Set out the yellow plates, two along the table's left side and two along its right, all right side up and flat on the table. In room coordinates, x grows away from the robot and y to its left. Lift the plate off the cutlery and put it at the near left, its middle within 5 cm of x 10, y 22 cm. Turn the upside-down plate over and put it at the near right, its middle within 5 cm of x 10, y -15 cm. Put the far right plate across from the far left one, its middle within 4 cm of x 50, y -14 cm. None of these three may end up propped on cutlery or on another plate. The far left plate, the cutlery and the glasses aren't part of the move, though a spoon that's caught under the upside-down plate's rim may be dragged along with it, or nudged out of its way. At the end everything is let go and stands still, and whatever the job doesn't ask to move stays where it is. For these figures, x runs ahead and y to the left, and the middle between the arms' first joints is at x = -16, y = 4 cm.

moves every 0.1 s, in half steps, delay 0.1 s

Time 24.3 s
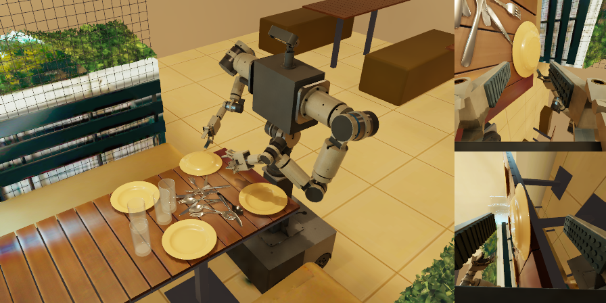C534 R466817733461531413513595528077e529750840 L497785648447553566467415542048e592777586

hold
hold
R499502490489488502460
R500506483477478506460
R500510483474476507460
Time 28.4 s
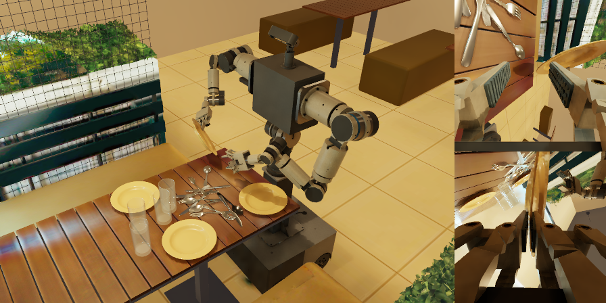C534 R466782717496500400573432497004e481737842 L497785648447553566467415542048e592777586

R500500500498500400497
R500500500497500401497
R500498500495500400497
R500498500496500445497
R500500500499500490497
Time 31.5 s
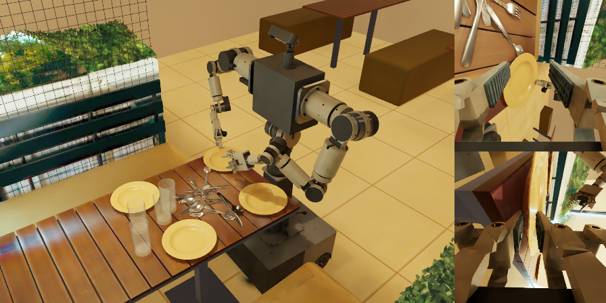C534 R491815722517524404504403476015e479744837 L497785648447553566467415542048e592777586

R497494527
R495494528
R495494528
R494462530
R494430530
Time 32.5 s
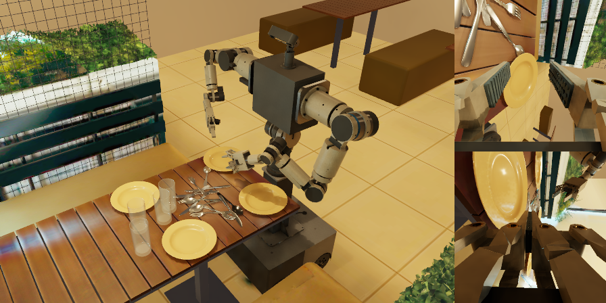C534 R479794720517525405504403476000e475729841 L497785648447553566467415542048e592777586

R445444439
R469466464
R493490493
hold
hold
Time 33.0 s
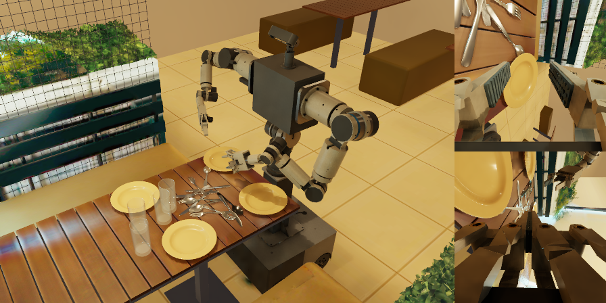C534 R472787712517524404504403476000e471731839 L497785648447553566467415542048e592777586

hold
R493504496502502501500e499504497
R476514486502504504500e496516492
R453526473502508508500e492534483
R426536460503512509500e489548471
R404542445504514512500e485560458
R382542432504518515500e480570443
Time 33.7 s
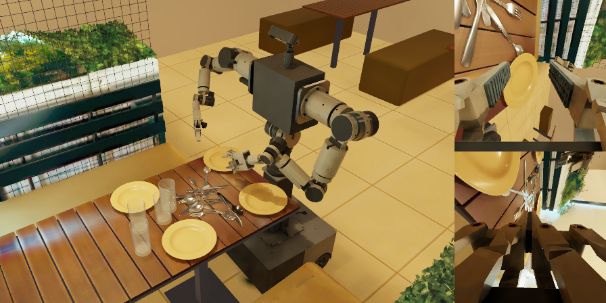C534 R456796704506529404510405472000e469740832 L497785648447553566467415542048e592777586

R365536421505524513500e478572429
R353528410505528513500e473572414
R347520404505530511500e473570397
R346512399504532505500e473562383
R351502395504534501500e473550368
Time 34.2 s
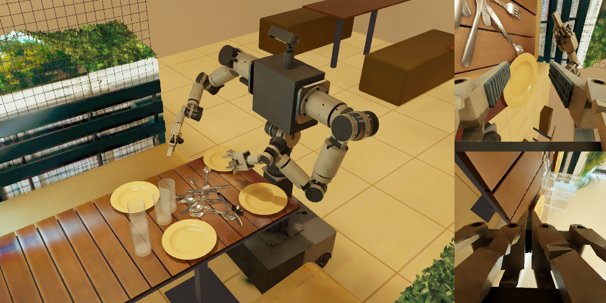C534 R415804680477534409510408463000e463757807 L497785648447553566467415542048e592777586

R367494393505534496500e477536359
R387490395506532492500e483522353
R411490396505530486500e490508351
R438490398506528484500e497492354
R467492403508524481500e505480361
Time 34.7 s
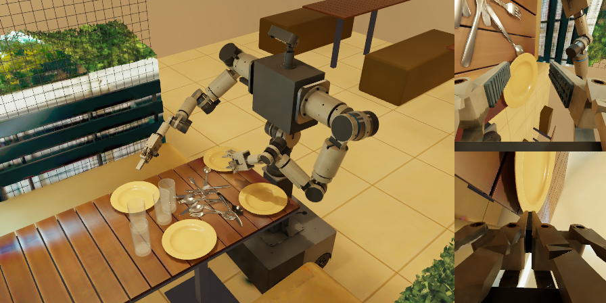C534 R387804654455544422489411456000e460763770 L497785648447553566467415542048e592777586

R492494408509520480500e512472368
R514498415511516481500e520466381
R530500426512512482500e524462396
R541500439511508483500e526462411
R546500449510506485500e528466427
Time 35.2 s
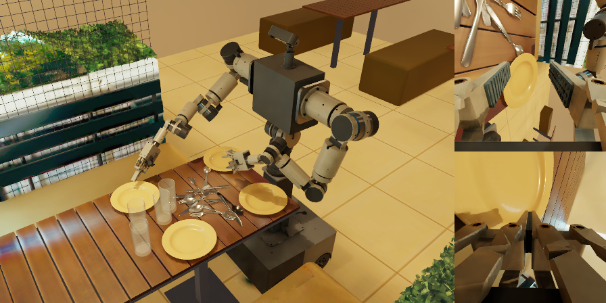C534 R391804634454560435467420449000e464755741 L497785648447553566467415542048e592777586

R543502464511506488500e525470442
R534502475508504491500e518476459
R520500485503500495500e510486478
R507498493e504496493
hold
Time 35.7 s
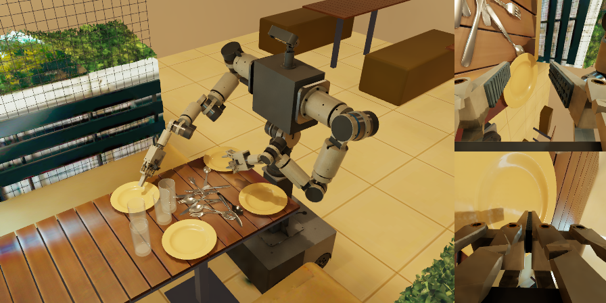C534 R398805628456567440461426446000e468750730 L497785648447553566467415542048e592777586

hold
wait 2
R501512503
R502524504
R504528505
R504528505
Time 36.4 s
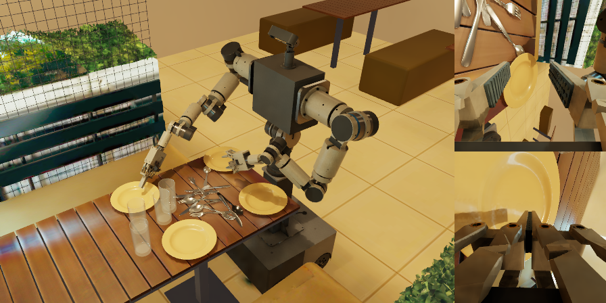C534 R398808628456567440461426446000e469751730 L497785648447553566467415542048e592777586

R502528504
R502528504
R504528505
R504528505
R508516513
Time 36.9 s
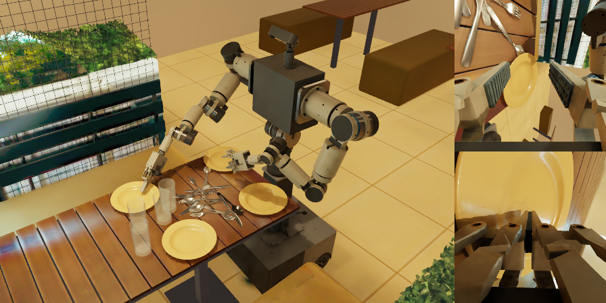C534 R399816630456567440461426446000e471753731 L497785648447553566467415542048e592777586

R515504520
R515502524
R515500524
R516500523
R516500523
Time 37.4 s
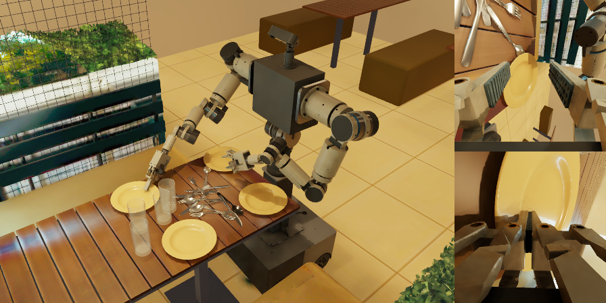C534 R403816635456567440461426446000e470760739 L497785648447553566467415542048e592777586

R516502523e492516533
R516502523e493514532
R515502524
R515502524
R516502523
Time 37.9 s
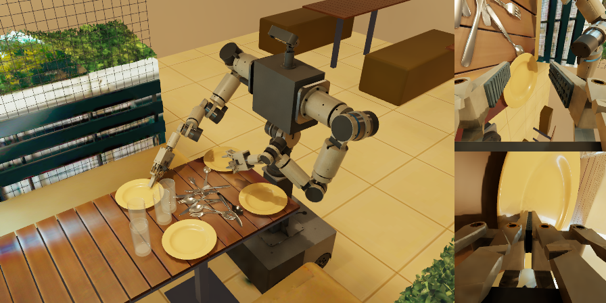C534 R407815641456567440461425446000e470765748 L497785648447553566467415542048e592777586

R516502523
R518500524
R516500523
R514502522
R515502524
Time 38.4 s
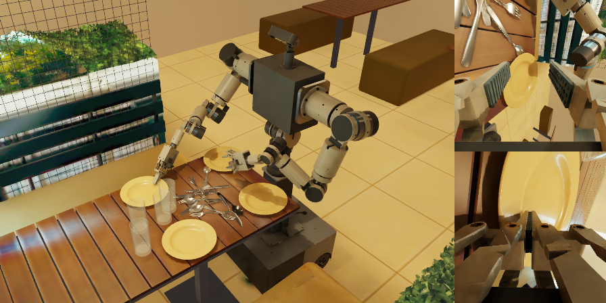C534 R411815647456567440461425446000e471769754 L497785648447553566467415542048e592777586

R517502526
R516502523
R516502523
R516500523
R516500523
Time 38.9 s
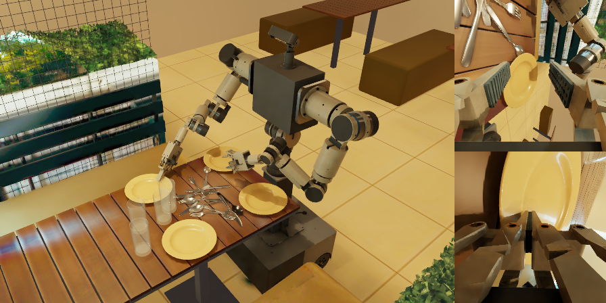C534 R416815653456567440461426446000e473772760 L497785648447553566467415542048e592777586

R508494513
R502486504
R500456529
R501430556
R501424566500502500540
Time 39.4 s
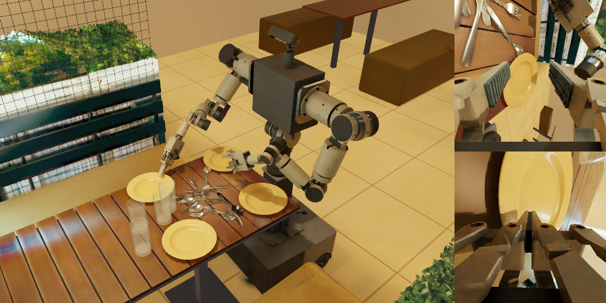C534 R417806661457567440461426446000e471773766 L497785648447553566467415542048e592777586

R501424566500502500540
R500422565500500500540
R500422565500500500540
R500454536499500502534
R500488507499500502522
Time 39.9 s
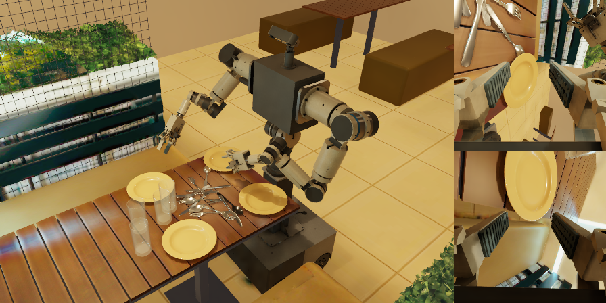C534 R418788676456567440460426446068e467771775 L497785648447553566467415542048e592777586

R500502500500500500508
hold
hold
hold
hold
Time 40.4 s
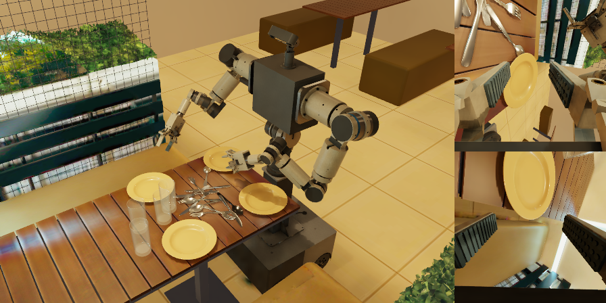C534 R418788676456567440460426446075e466771775 L497785648447553566467415542048e592777586

hold
hold
hold
hold
hold
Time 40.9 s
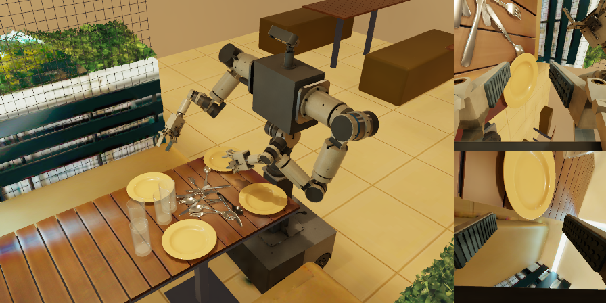C534 R418788676456567440460426446075e466771775 L497785648447553566467415542048e592777586

hold
hold
hold
hold
hold
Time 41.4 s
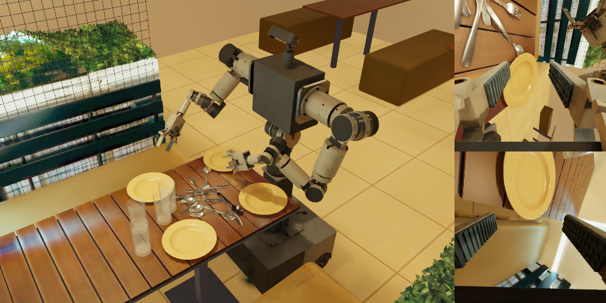C534 R418788676456567440460426446075e466771775 L497785648447553566467415542048e592777586

done
